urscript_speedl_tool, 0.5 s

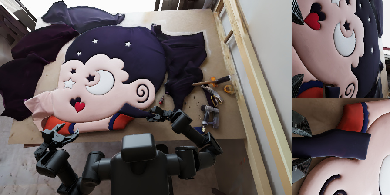R -7 1161 281, -69 70 20, 29 1 96, 41. L -498 982 175, 26 59 77, 94 1 -33, 95. Camera 1214, -1 94 35, 100 2 0

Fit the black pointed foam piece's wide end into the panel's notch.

speedl(in_tool([-0.017, -0.001, 0.014, 0.00, 0.00, 0.00]), a=5) # right
rq_move(255) # right
speedl(in_tool([0.000, 0.000, 0.000, 0.00, 0.00, 0.00]), a=5) # left
rq_move(0) # left
